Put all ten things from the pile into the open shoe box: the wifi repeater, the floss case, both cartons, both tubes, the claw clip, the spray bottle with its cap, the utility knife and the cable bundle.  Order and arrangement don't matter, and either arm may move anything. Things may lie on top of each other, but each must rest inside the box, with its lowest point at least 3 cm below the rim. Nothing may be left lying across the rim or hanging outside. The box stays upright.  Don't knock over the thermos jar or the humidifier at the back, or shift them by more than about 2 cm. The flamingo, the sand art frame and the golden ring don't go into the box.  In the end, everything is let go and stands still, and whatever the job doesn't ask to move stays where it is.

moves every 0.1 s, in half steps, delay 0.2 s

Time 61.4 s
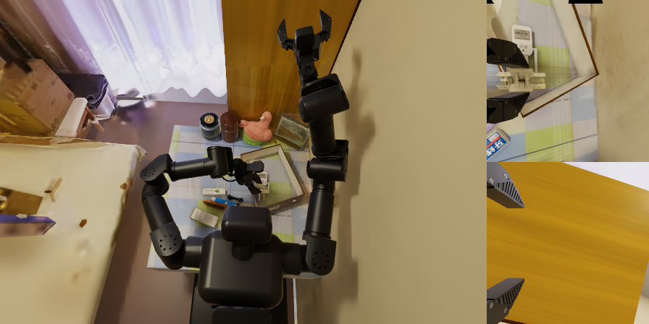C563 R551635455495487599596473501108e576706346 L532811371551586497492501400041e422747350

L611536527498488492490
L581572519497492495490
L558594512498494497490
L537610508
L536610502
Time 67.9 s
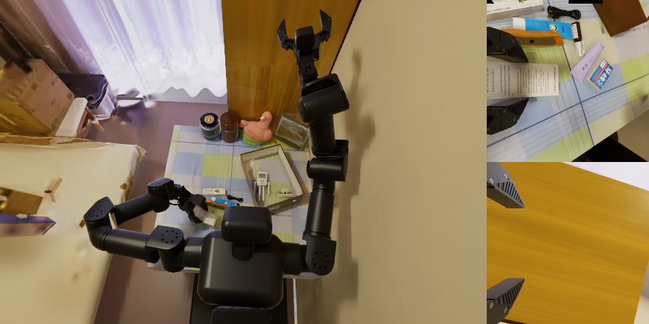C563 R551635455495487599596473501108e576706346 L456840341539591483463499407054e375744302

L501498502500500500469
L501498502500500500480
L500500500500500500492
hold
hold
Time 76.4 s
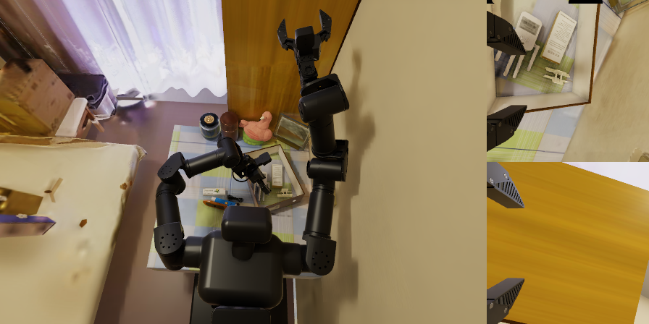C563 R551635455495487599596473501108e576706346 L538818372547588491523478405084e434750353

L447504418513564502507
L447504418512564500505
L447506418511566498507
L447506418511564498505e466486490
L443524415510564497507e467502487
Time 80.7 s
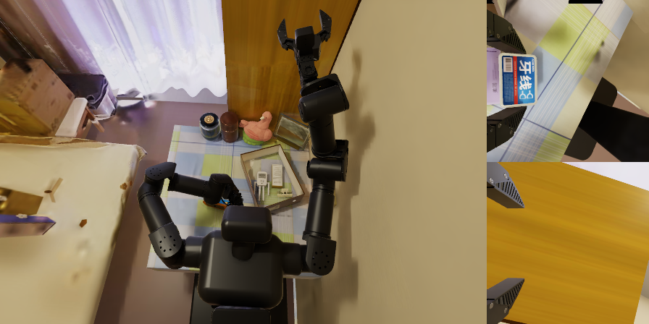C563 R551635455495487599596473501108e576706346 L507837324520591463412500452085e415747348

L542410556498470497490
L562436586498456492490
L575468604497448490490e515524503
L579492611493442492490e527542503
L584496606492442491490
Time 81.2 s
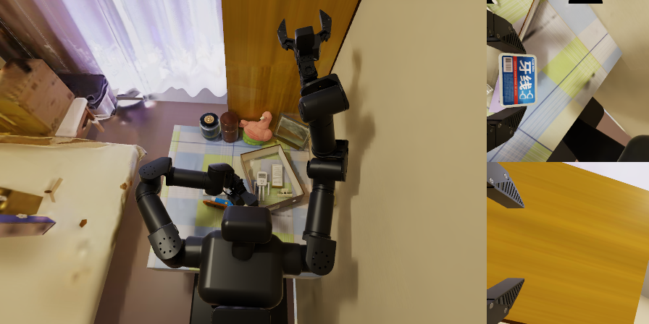C563 R551635455495487599596473501108e576706346 L516821336532589466427500432085e416743348

L580498608494442490490
L578498609496442489490
L580498608496442489490
L580498608497442488490
L578504605498444489490e567564491
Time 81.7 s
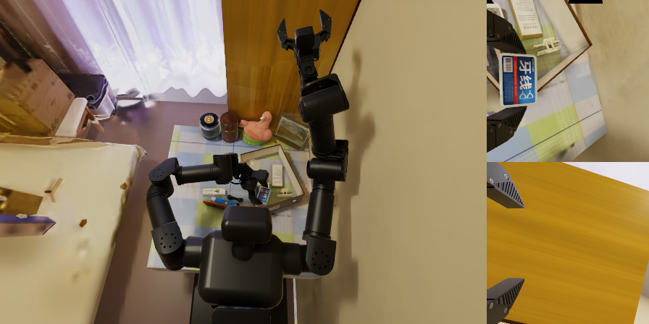C563 R551635455495487599596473501108e576706346 L537820364553584485472500404085e425754349

L575508604498446489490e577566485
L571528588497454488490
L560550578498460489490
L542578559497472495490
L532590542498484497490
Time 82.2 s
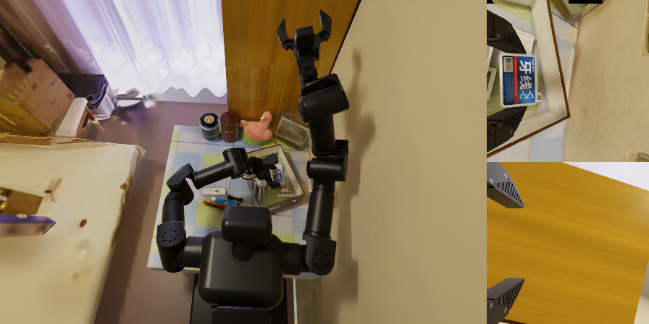C563 R551635455495487599596473501108e576706346 L556823390562578512518501402085e442767347

L515582526500492500490
L506570510
L503546505
L500536500
L502520499498498501514
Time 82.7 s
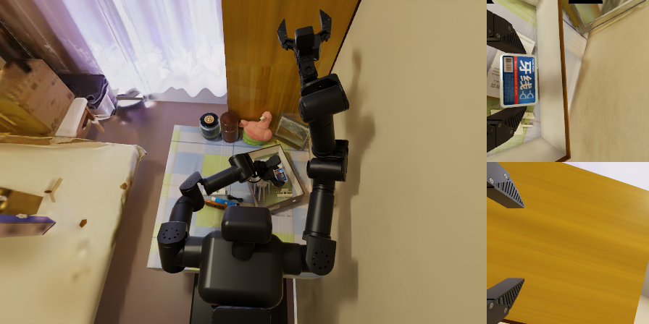C563 R551635455495487599596473501108e576706346 L562841399562576519528501404085e453774343

L502510499498500501513
L500502500500500500511
L498502501502500499505
hold
Le499492505
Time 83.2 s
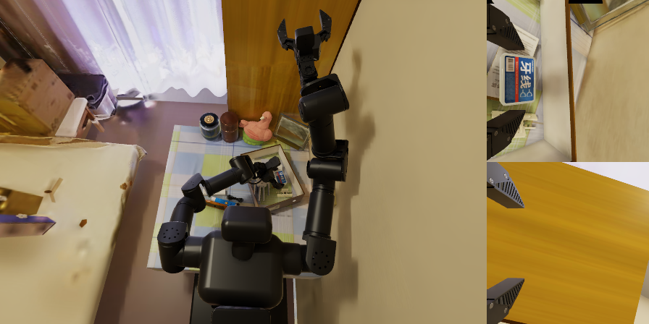C563 R551635455495487599596473501108e576706346 L562845398562577518529500404096e454775342

Le500490507
L497500506
L497500506
L498500504
hold
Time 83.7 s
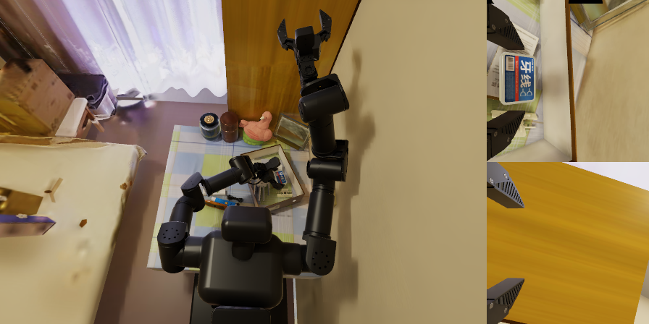C563 R551635455495487599596473501108e576706346 L563845398562576518528500404097e453774343

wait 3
L499478503
L499458503
L480418498501502502500
L459392489499506503500
L442380488502510503500
L435386480502512503500
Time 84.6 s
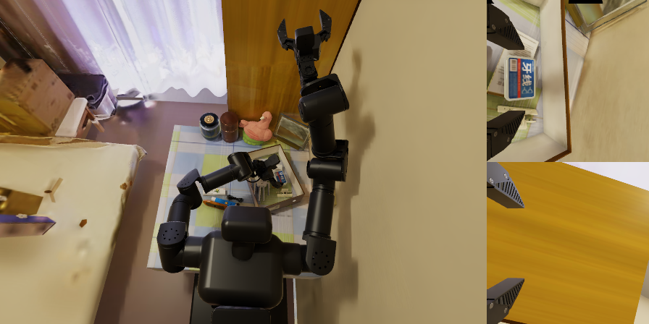C563 R551635455495487599596473501108e576706346 L559835397561578517528499404097e448770345

L411428471500516504493
L392464466500520507493
L379508460499520510487
L383524460501520509491
L381536456501518509487e407494460
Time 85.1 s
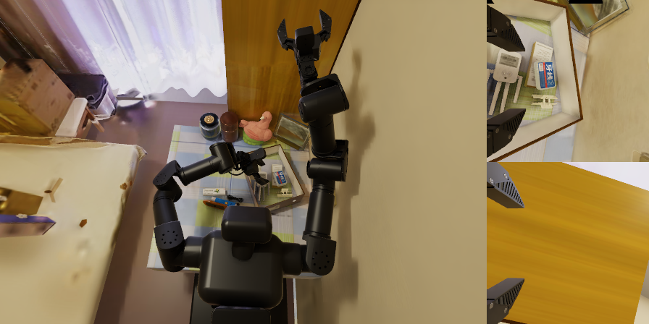C563 R551635455495487599596473501108e576706346 L536817390559581508515499401091e427760347

L382534458501518509491e411492455
L384536452498520508487
L383536455499520510491
L382534458501518509487
L382532458501520509490
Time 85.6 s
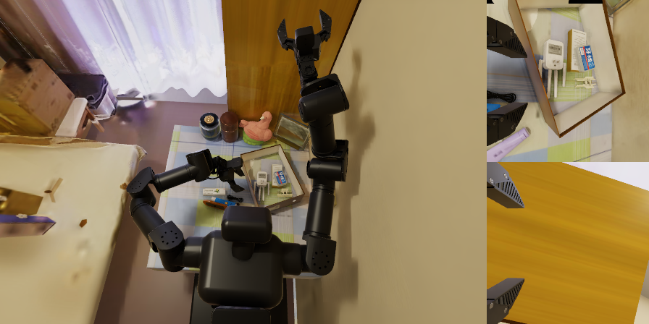C563 R551635455495487599596473501108e576706346 L505825380553585499497500400073e403756337

L380534457499520510487
L382534458501518509491e445490435
L386534460501516509488e452494435
L394532458500516507491
L414524469500512504491
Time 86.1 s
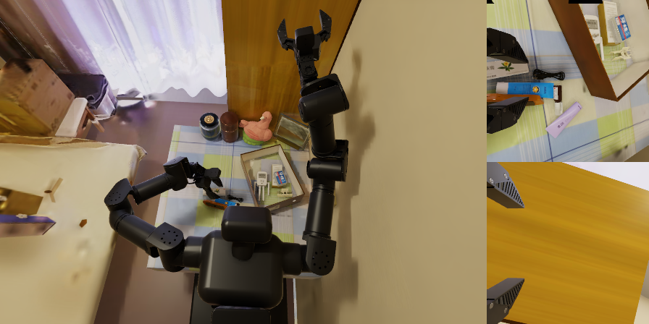C563 R551635455495487599596473501108e576706346 L474833370544589491479501402056e387751322

L430524476499508505494
L464514486499504503500
L488506495
hold
hold
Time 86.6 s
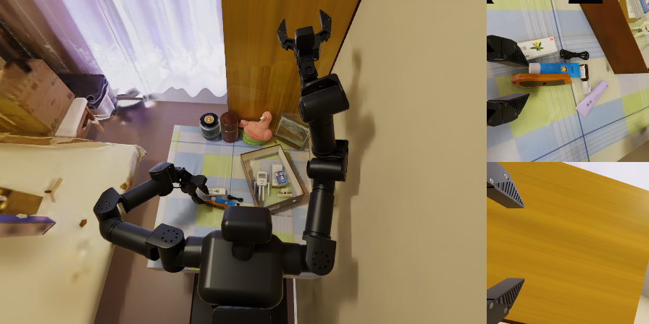C563 R551635455495487599596473501108e576706346 L457837364540591488471500404046e381749313

hold
L496534498498496501500
L495564496498490501500
L497562490498494501500
L498544492
L499534498
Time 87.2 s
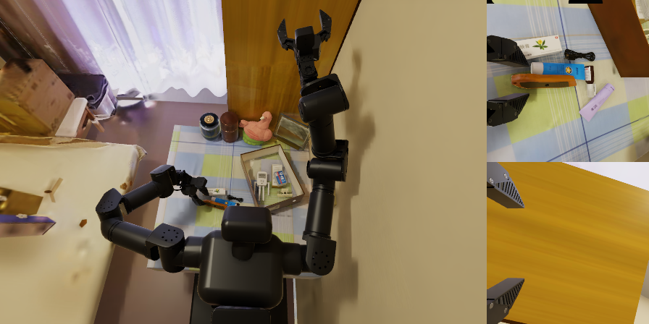C563 R551635455495487599596473501108e576706346 L457845364541591490475500403046e381751313

L499536498
L499536498
L499534498
L499520498498500501460
L501508497498500501460
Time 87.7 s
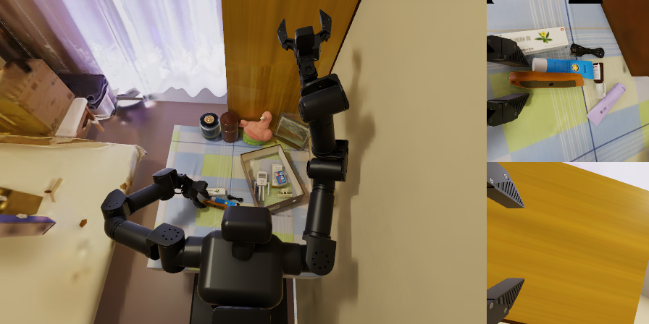C563 R551635455495487599596473501108e576706346 L457854364541591490475500403046e383754314

L500502500500500500464
L499504498500500500467
L499488498500500500467
L499472498500500500467
L503438501
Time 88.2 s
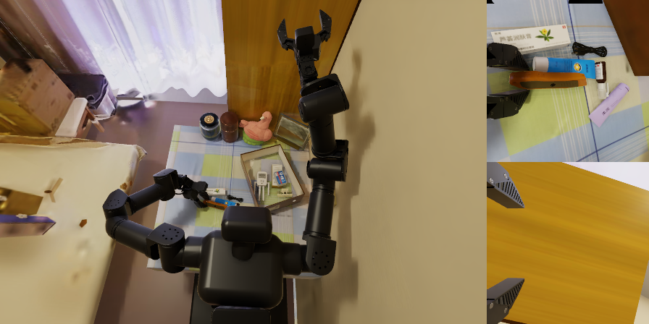C563 R551635455495487599596473501108e576706346 L457855364541591489475500403033e383754315

L504412507
L505414509
L504428507
L504460502
L502484503
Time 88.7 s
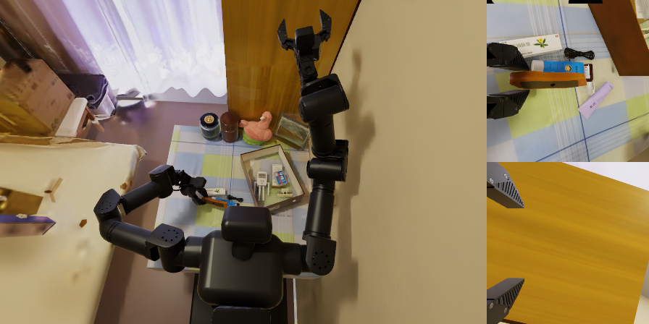C563 R551635455495487599596473501108e576706346 L456840363541591489475499403033e380749312

L502496499
L502496499
L503496501
hold
hold
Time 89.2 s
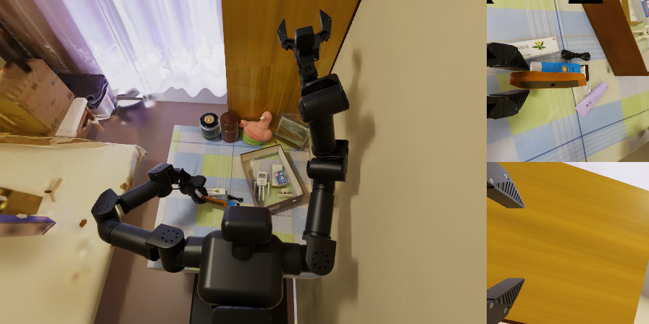C563 R551635455495487599596473501108e576706346 L457837364541591490475500403033e379747311

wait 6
L503474501498484501490
L505446504498470501490
L527422519500456500490
L550414526498444501490
L586436540500446500490
L611462555502452499490
